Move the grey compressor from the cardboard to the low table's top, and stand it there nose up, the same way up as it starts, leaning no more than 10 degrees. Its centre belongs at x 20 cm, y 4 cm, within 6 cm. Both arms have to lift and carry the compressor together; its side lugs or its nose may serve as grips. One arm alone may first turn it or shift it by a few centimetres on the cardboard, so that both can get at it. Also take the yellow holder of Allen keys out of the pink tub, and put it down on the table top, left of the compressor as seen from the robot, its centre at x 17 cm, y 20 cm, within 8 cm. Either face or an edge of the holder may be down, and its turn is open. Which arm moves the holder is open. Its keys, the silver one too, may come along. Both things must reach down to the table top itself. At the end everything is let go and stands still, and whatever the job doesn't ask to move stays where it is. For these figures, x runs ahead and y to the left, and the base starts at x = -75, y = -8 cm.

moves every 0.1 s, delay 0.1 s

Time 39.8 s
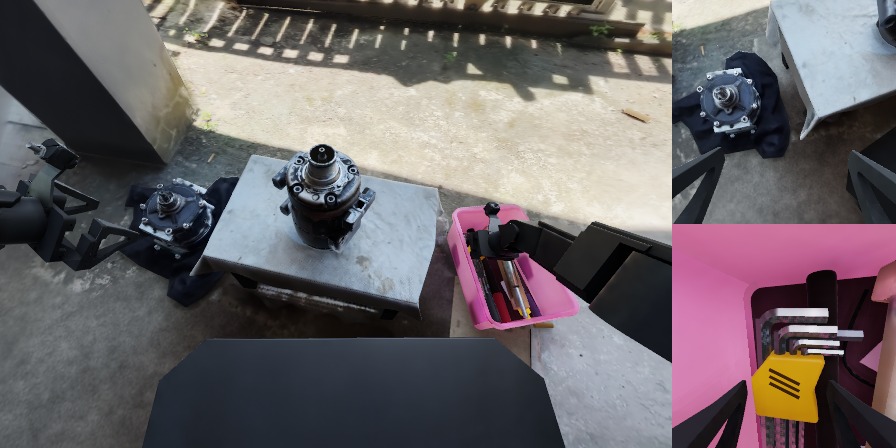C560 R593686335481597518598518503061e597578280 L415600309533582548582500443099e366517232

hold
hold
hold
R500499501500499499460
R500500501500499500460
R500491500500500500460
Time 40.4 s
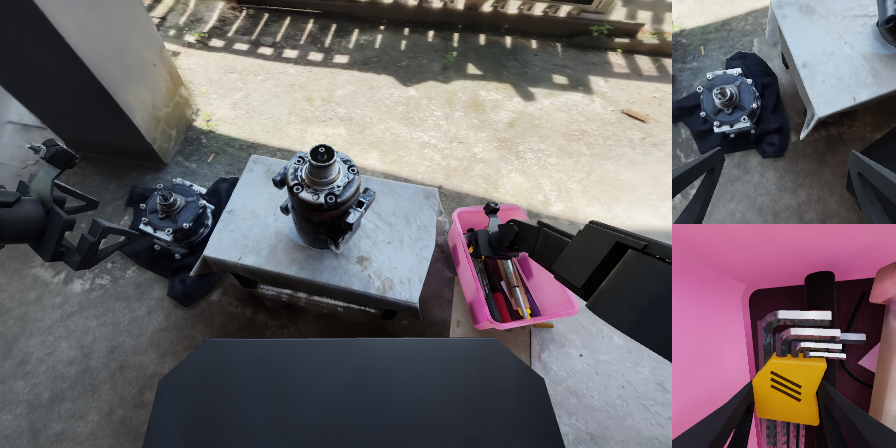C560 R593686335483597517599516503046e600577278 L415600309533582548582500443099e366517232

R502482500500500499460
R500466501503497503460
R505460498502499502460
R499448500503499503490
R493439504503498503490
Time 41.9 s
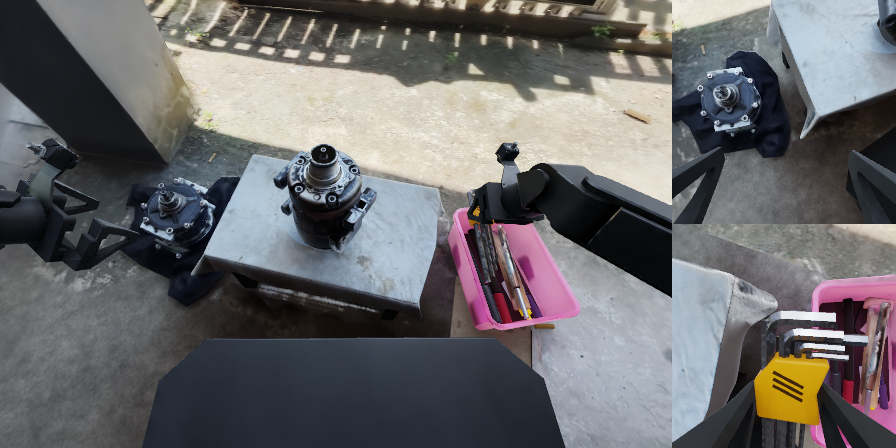C560 R567627327482594530598516509046e627564260 L414600309533582548582500443099e366517232

R470479480505496503490
R478487486503496503490e499507492
R476490483503495504490e497509492
R474490481503497504490
R464486476504494505490
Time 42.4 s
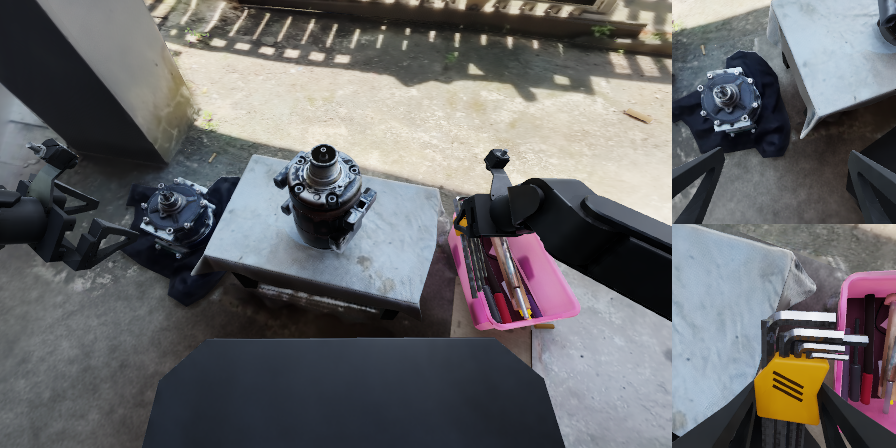C560 R560623319480592533598517512046e627566257 L414600309533582548582500443099e366517232

R471489484503494505490
R473493481502494504490
R475494479502495503490
R465493471502493505490
R473494480501495505490
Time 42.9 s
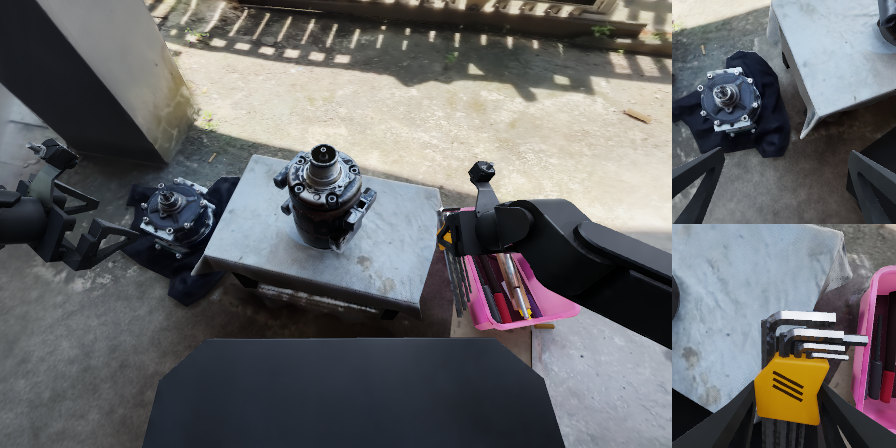C560 R548620310474590535596520520046e625570256 L414600309533582548582500443099e366517232

R474495479501494504490
R475495478502494503490
R466494471502493505490
R473494479501495505490
R474495478500494505490
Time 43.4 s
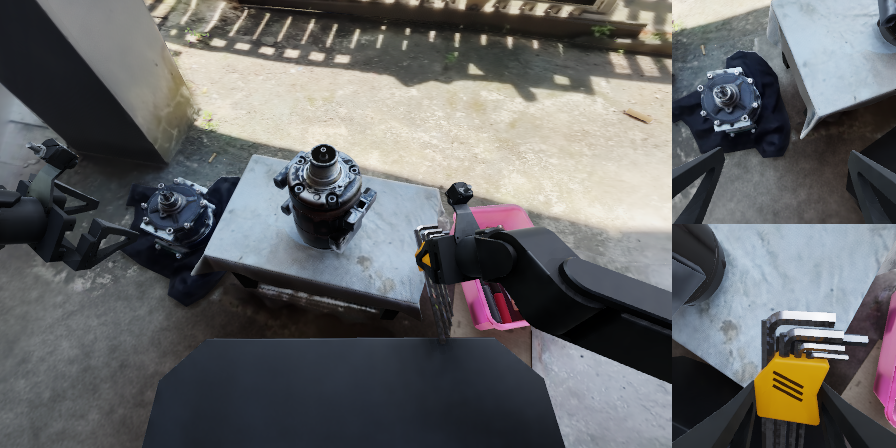C560 R537620298467589533593524528046e620576255 L414600309533582548582500443099e366517232

R475494477501494504490
R468494471502493505490e485518493
R474494478501495505490e488515493
R477497477498495505490
R481495483500495503490
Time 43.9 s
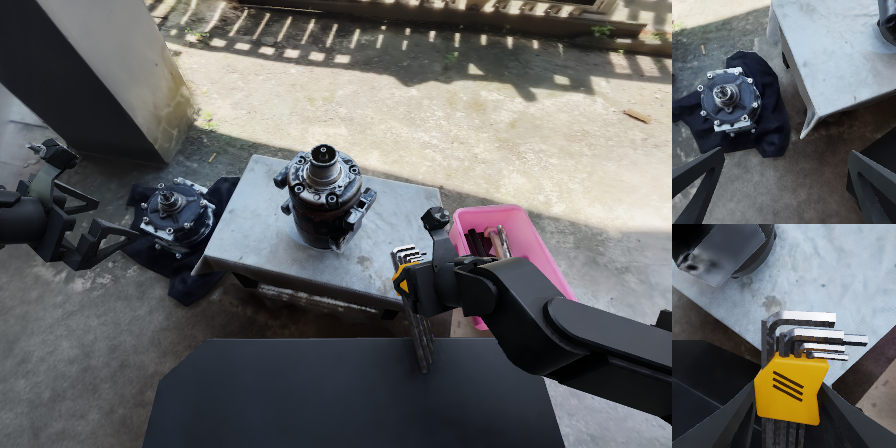C560 R528620289462587531590527534046e616581254 L414600309533582548582500443099e366517232

R479493484502496503490
R479494483501496504490
R484495485500496504490
R488496488500497503490
R489494491501498503490
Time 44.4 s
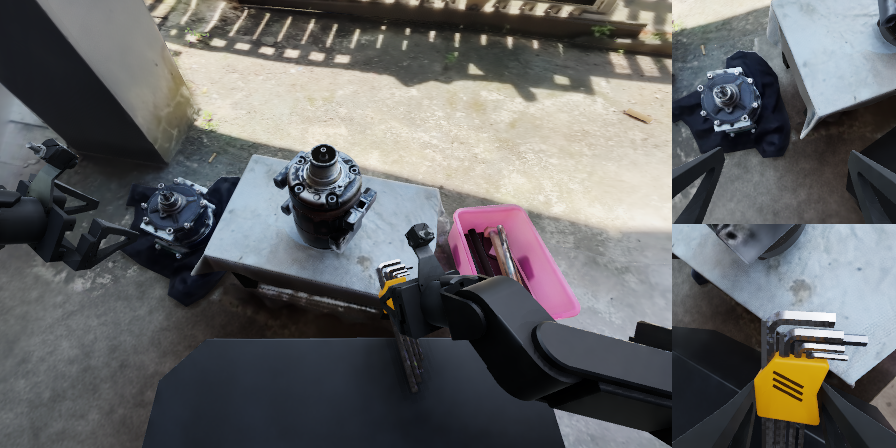C560 R523620284460586530588528538046e613584254 L414600309533582548582500443099e366517232

R488493492501498503490
R488494491500498503490
R489495492500497503490e494507493
R489495491501497503490e494508492
R491496491
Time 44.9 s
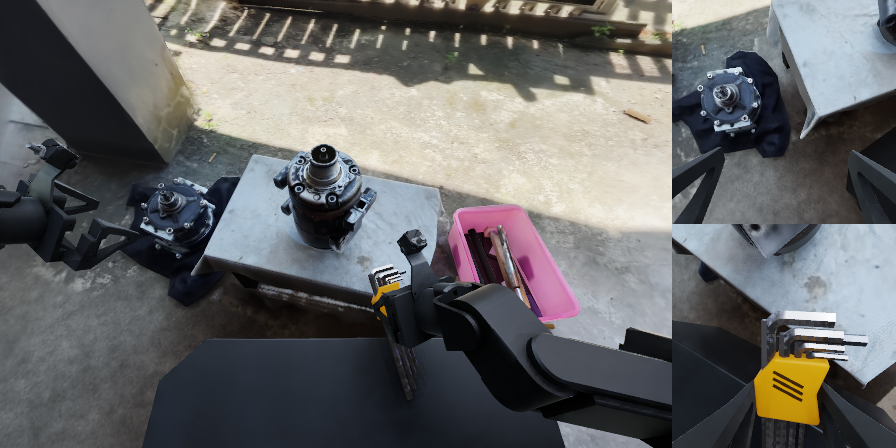C560 R520620281458586530587529540046e611586253 L414600309533582548582500443099e366517232

R493494496
R494494498
R495494499
R495494499
R496495499
R497497499
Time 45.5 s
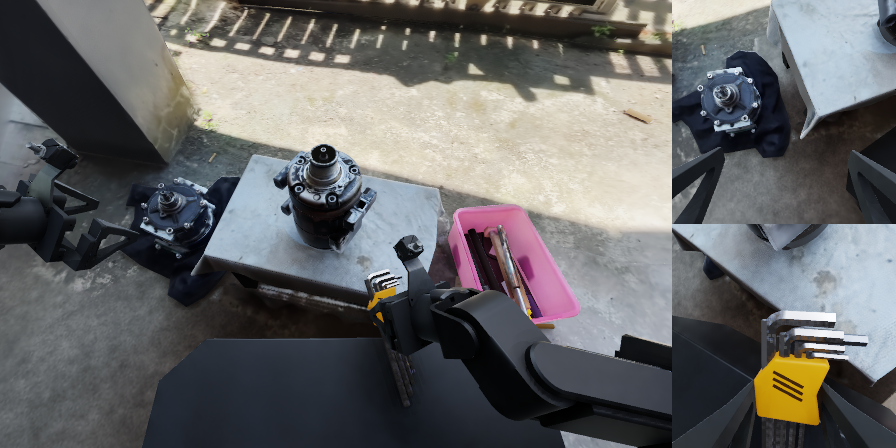C560 R518619280456585530586530541046e610587252 L414600309533582548582500443099e366517232

hold
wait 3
B497504502
B494507504
B491511506
B488514507
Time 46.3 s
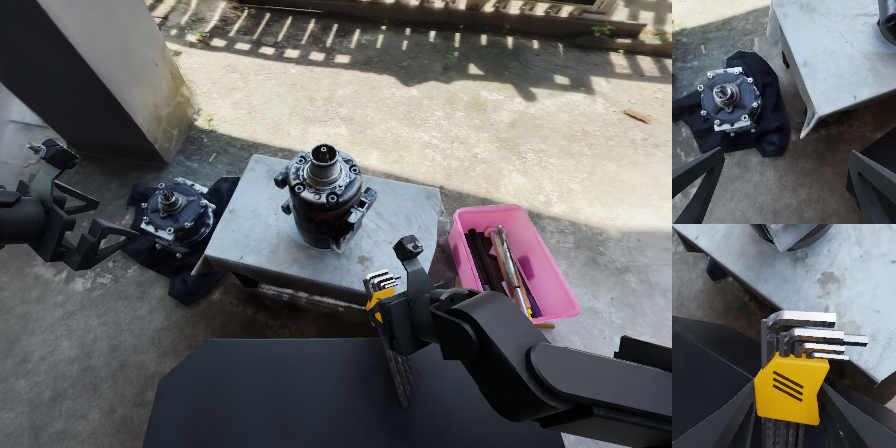C560 R518619280456585530586530541045e610587252 L414600309533582548582500443099e365517231

B487515507
B487516508
B487516508
B487516507
B487515507
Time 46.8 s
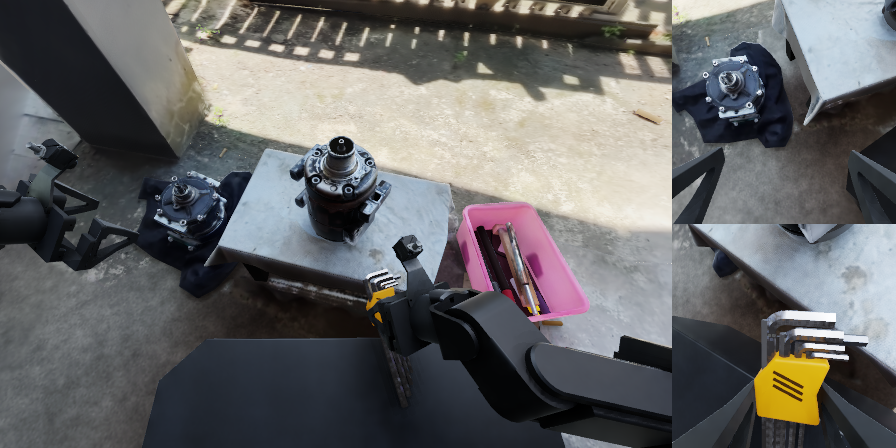C560 R518619280456585530586530541045e610587252 L414600309533582548582500443099e366517232

B487515507
B488515507
B488515508
B488516508
B487516508
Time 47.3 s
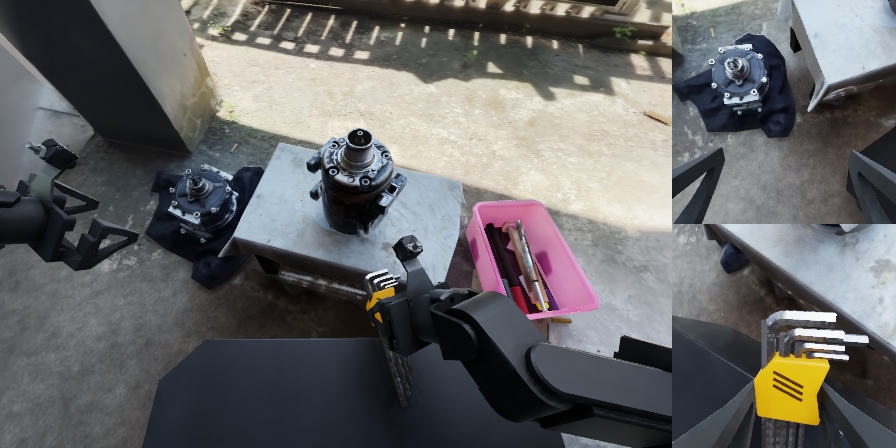C560 R518619280456585530586530541045e610587252 L414600309533582548582500443099e366517232

B487516507
B487516507
B487516507
B487515507
B487515508
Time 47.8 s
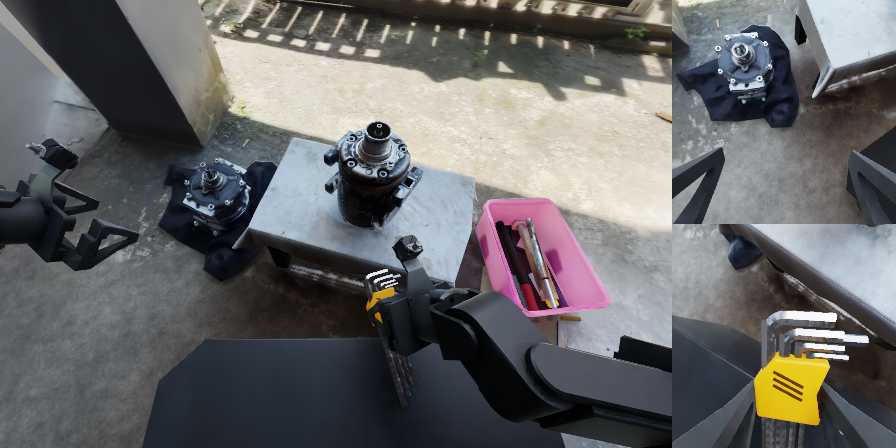C560 R518619280456585530586530541045e610587252 L414600309533582548582500443099e366517232

B487515508
B487515508
B488516507
B488516507
B488516507
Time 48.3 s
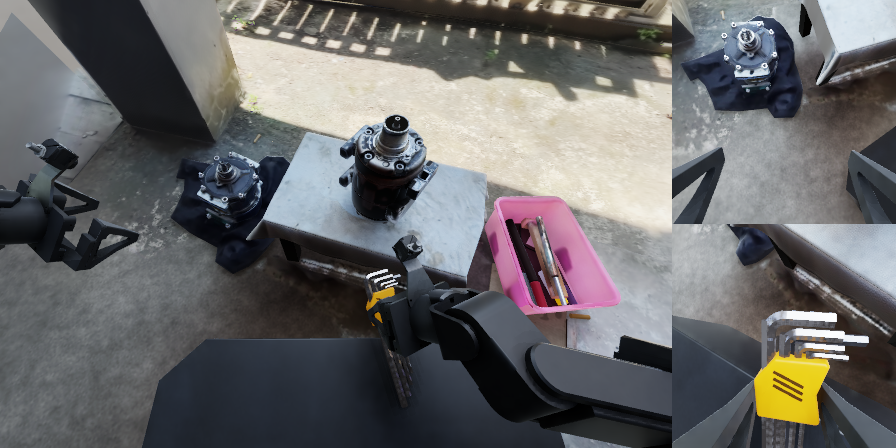C560 R518619280456585530586530541045e610587252 L414600309533582548582500443099e366517232

B487516507
B487515508
B487515508
B487515508
B487516507
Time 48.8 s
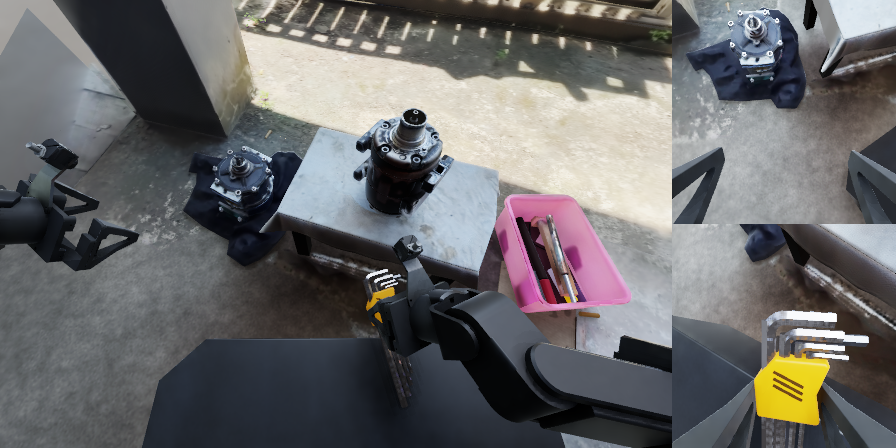C560 R518619280456585530586530541045e610587252 L414600309533582548582500443099e366517232

B487516507
B488516507
B488516507
B488515508
B487515508
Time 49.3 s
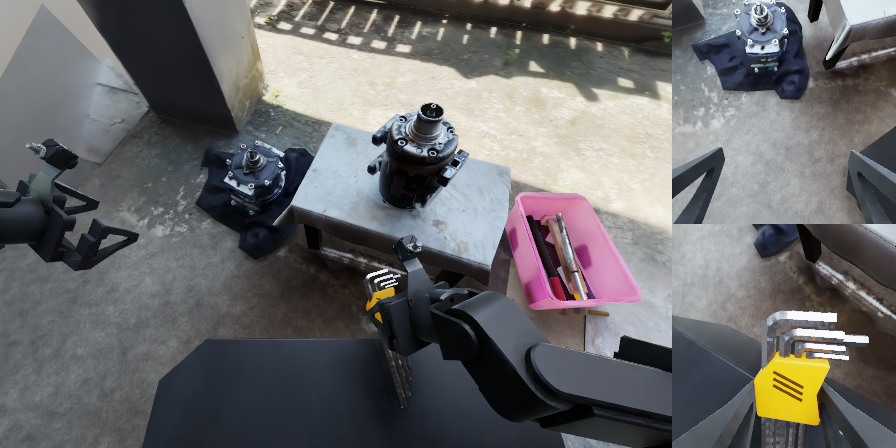C560 R518619280456585530586530541045e610587252 L414600309533582548582500443099e366517232

B487515508
B487515507
B491512505
B494508503
B497505501
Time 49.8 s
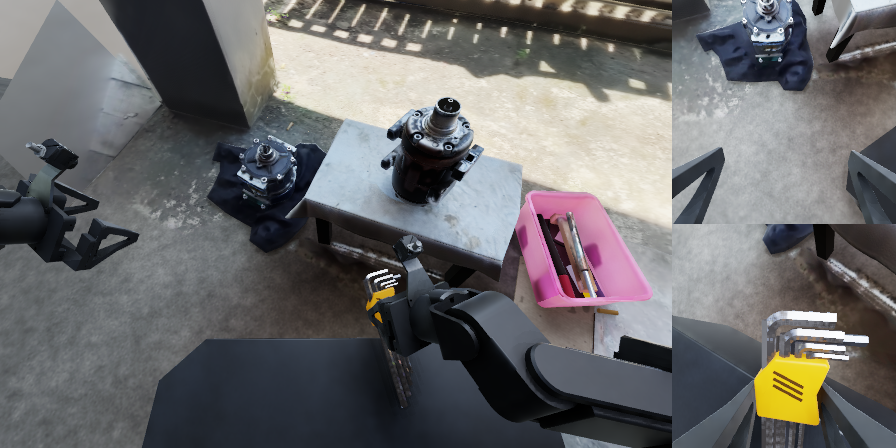C560 R518619280456585530586530541045e610587252 L414600309533582548582500443099e366517232

hold
hold
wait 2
R497499511500500498490
R494500521500501497490
R490499536503502496490
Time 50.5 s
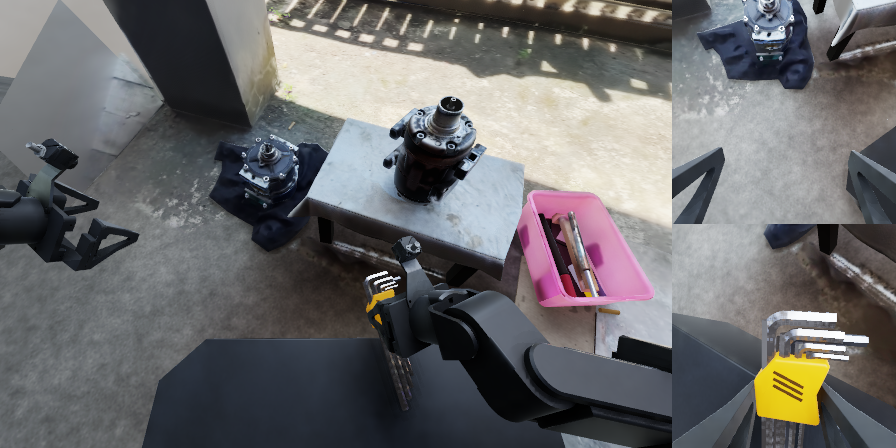C560 R516619281457586527586530541045e607587256 L414600309533582548582500443099e366517232

R491498547505503494490
R494499543504503494490
R493500540503502495490
R493501541502502494490
R492500546503503493490
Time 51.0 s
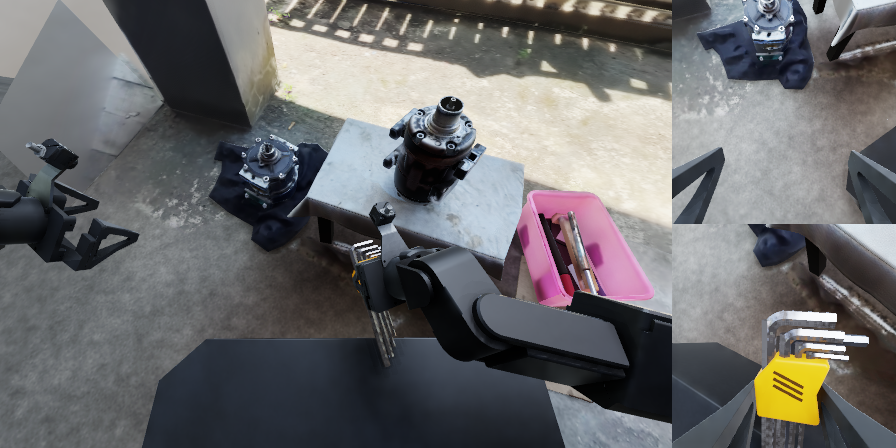C560 R512620296465588531589522540045e599587266 L414600309533582548582500443099e366517232

R494497536503502496490e485495521
R495498533502502496490e486495518
R497500538501504495490
R494498549503505494490
R497494541504504496490
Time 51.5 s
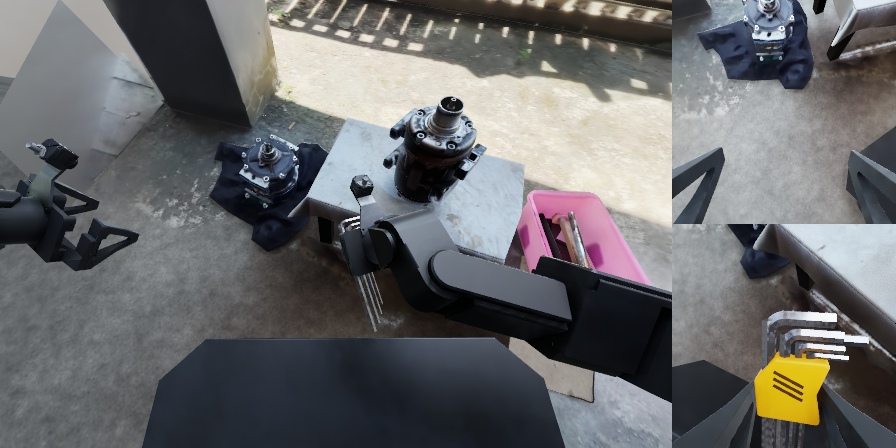C560 R507620312473590534592514537045e591585276 L414600309533582548582500443099e366517232

R498495537502505496490
R498499539500506495490
R495496550501506495490
R499493540502505497490
R502494539501507497490
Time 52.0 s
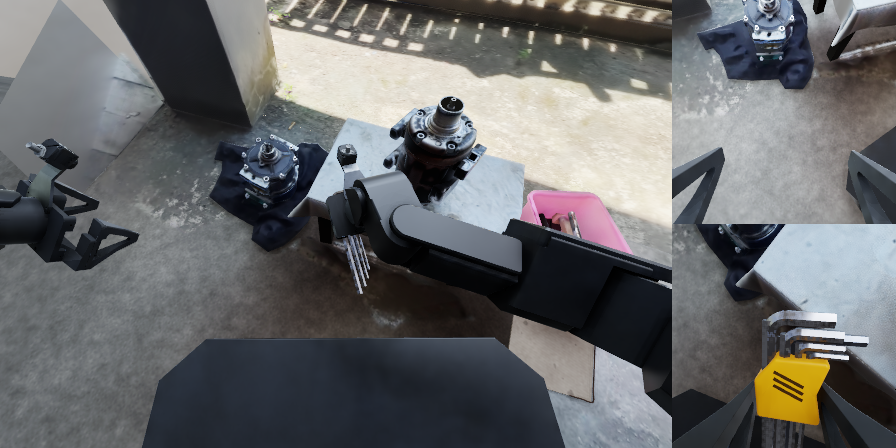C560 R505621326480591535594509532045e582581285 L414600309533582548582500443099e366517232

R502498540499509496490e484483522
R499496549500510496490e478480527
R502491541503506497490
R505494537500508498490
R506498539497512498490
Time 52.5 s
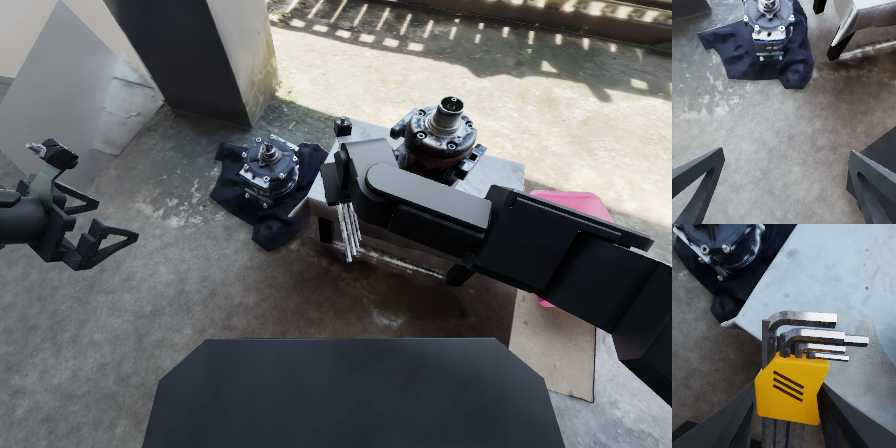C560 R504622338486593535597506522045e576577291 L414600309533582548582500443099e366517232

R505494550497514497490
R504489539500509498490
R508491538500511499490
R509498539497513499490
R508498545496515498490
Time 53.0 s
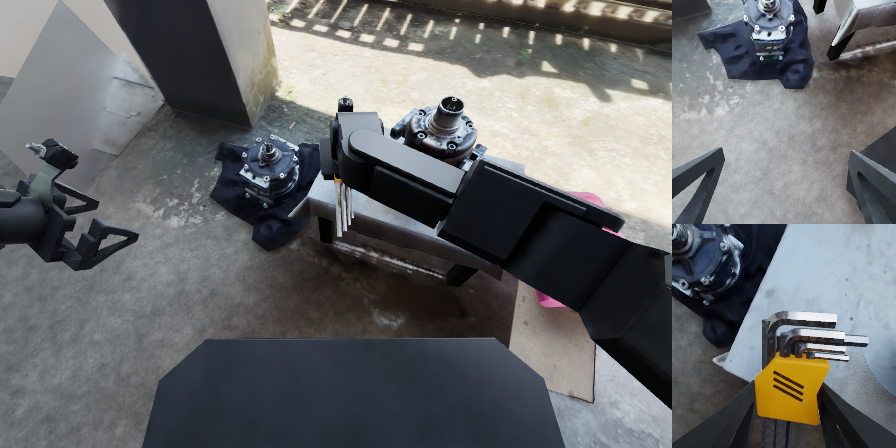C560 R504624353494595531600505505045e566574296 L414600309533582548582500443099e366517232

R509500547498513499490
R510507544499512499490
R511512532497510498490
R511516522497507498490
R511515520499505499490
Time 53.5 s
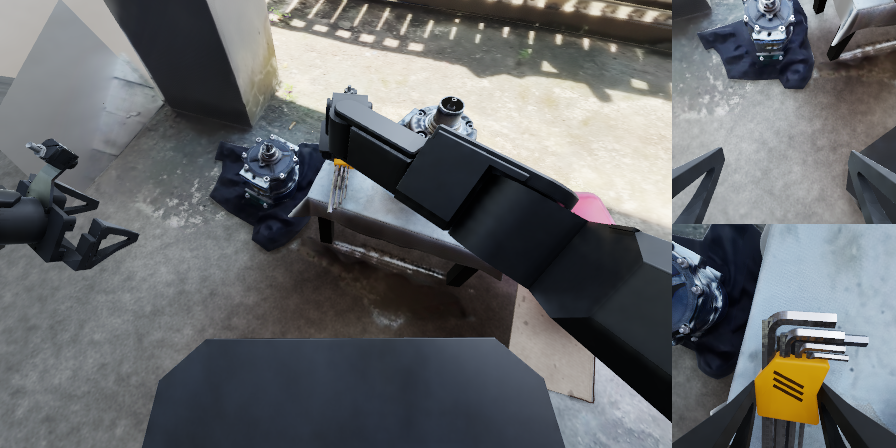C560 R505631367499596528600504492045e554569300 L414600309533582548582500443099e366517232

R509511516500504499490
R508506514500504499490
R508503509499503499524
R510502505498503499524
R510502503499502499521
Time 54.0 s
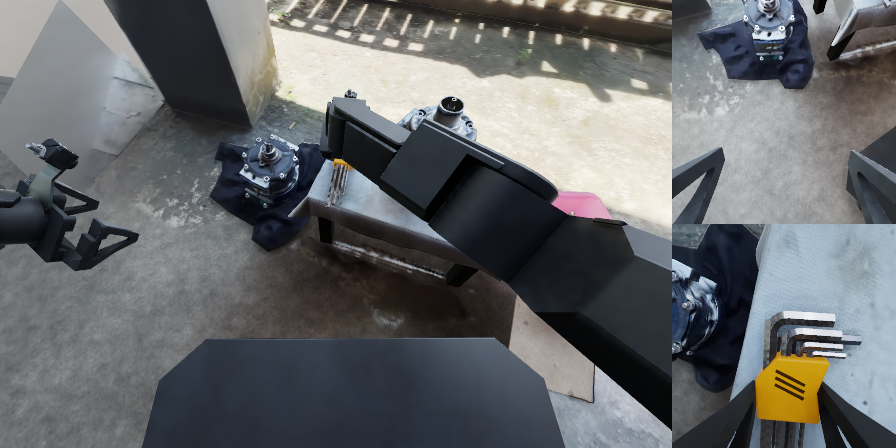C560 R505635371499596529599504490063e549568301 L414600309533582548582500443099e366517232

R508499503499502499505
R508499503
R507499504
R506498504
R503486500500501500505
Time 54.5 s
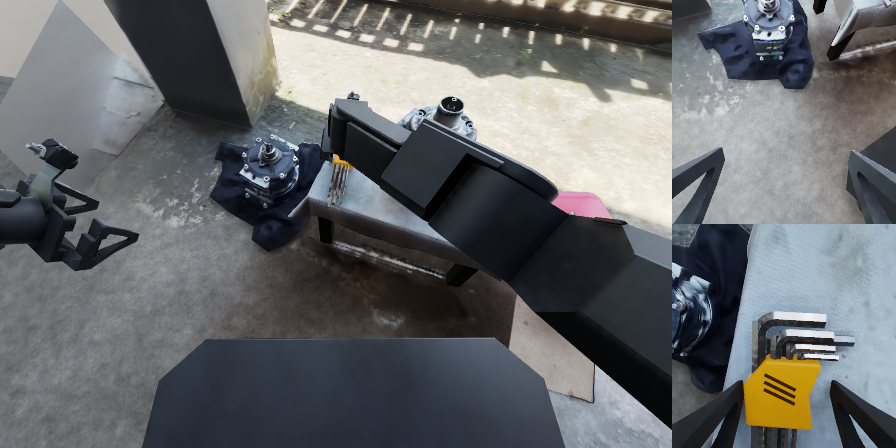C560 R506636371500596528599503489066e551568301 L414600309533582548582500443099e366517232

R501476495501501500505
R497463489506497500500
R498459479507495500500
R493468473510492501500
R489486469510491501500
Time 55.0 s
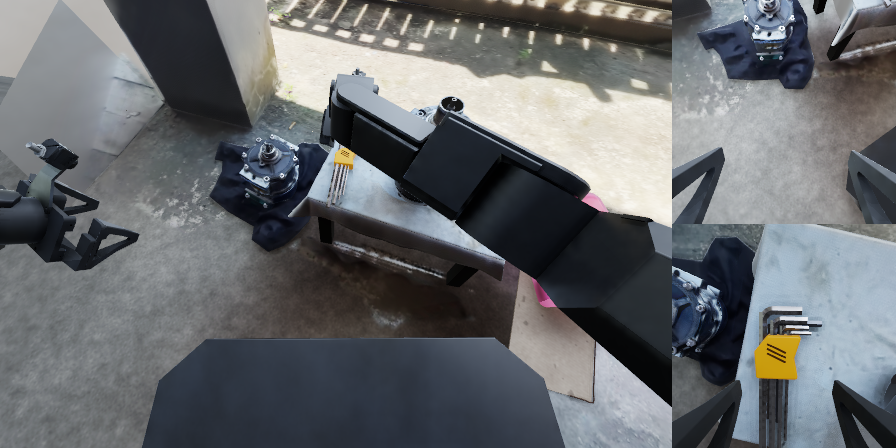C560 R507617368500593537599504489070e559568301 L414600309533582548582500443099e366517232

R490500466506492500500
R494501472504494499500e514509491
R498499483503496500500
R499500486503496500500
R501502486502497500500
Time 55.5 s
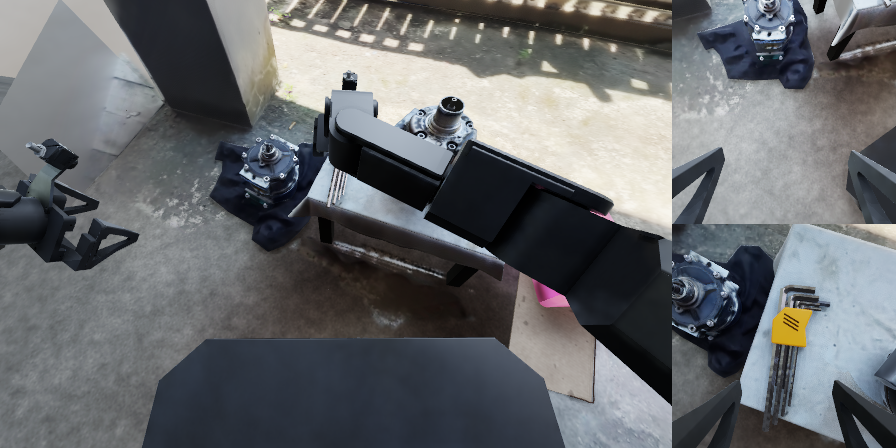C560 R504613359497589545600505497070e565571298 L414600309533582548582500443099e366517232

R501505484502497499500
R501506485
R500506485501498499500
R501505486502498499500
R502506485501498500500
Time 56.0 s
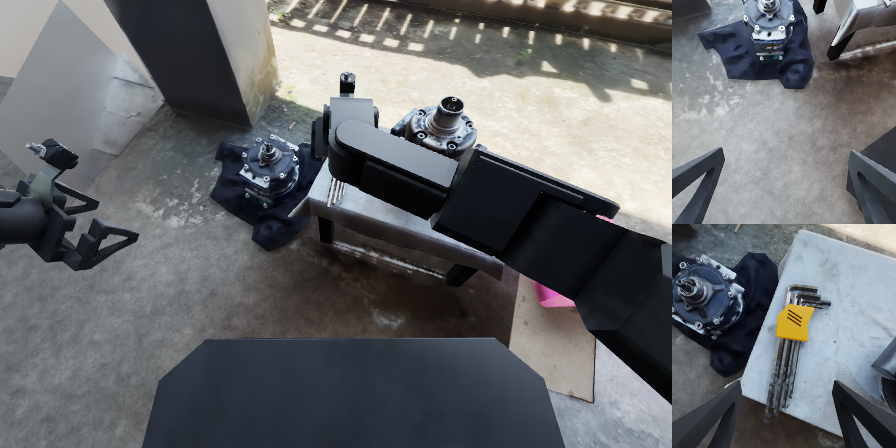C560 R503612355496587549600504500070e567572297 L414600309533582548582500443099e366517232

R502507488
R502507491
R502507493
R503507493
R503507494
R503508494
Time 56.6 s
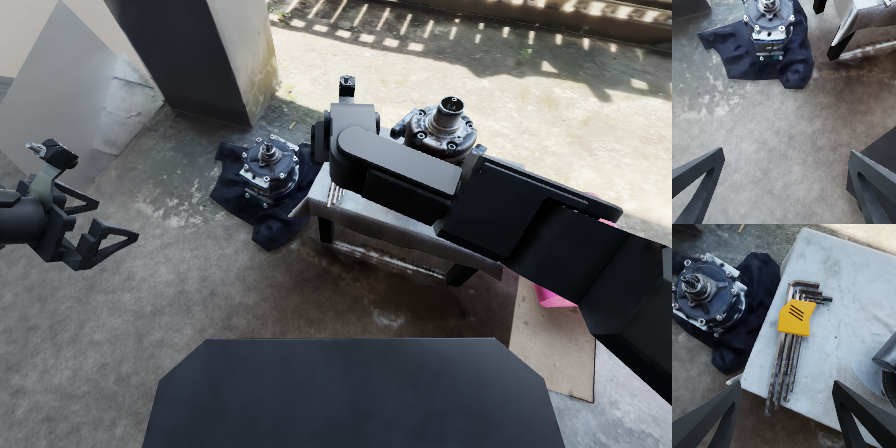C560 R503612353495587550600505502070e568573296 L414600309533582548582500443099e366517232

R502507495
R501504497
hold
hold
hold
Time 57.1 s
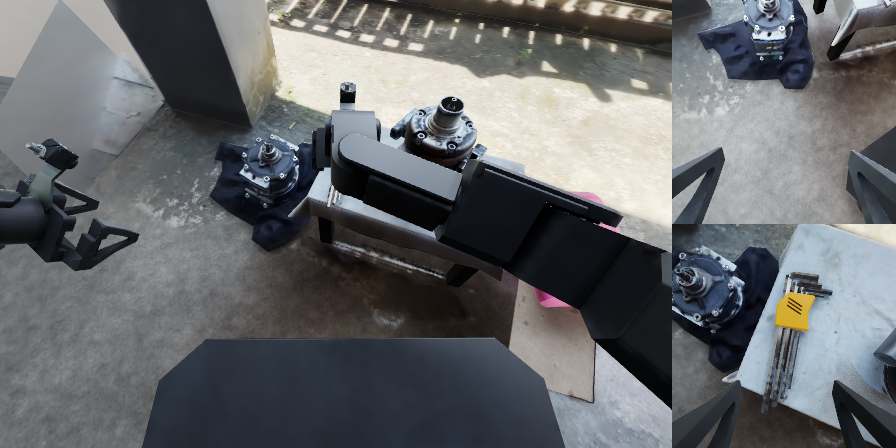C560 R503614352495587549600504502070e568574296 L414600309533582548582500443099e366517232

hold
hold
hold
hold
hold
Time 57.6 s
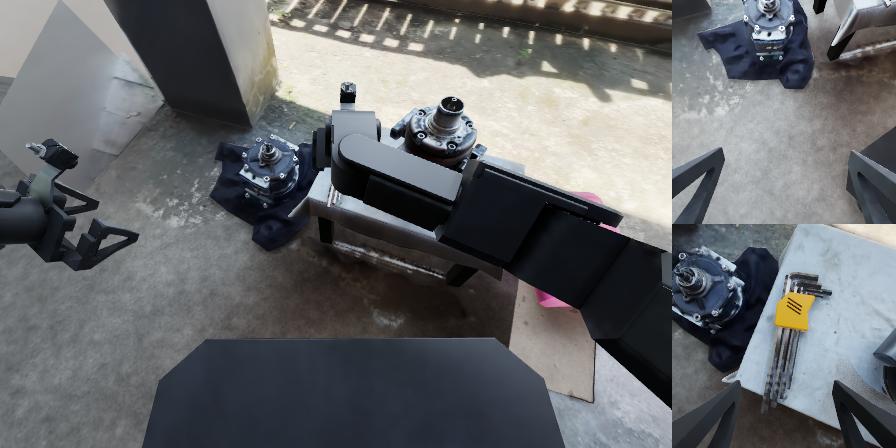C560 R503614352495587549600504502070e568574296 L414600309533582548582500443099e366517232

hold
hold
hold
hold
hold
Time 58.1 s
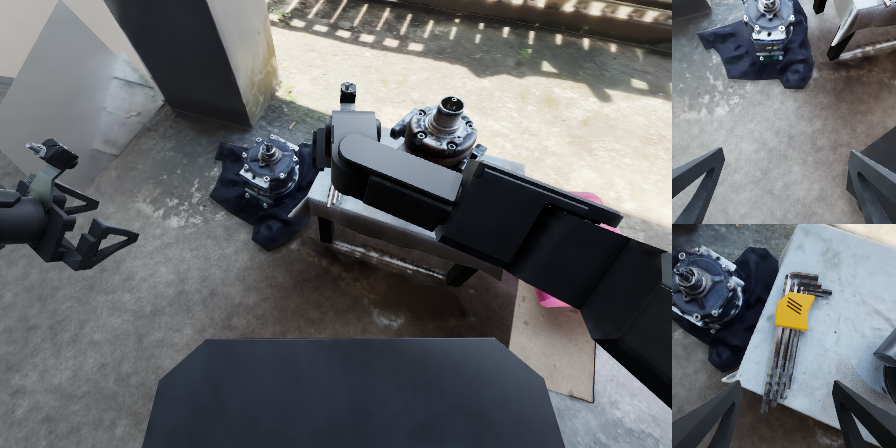C560 R503614352495587549600504502070e568574296 L414600309533582548582500443099e366517232

done
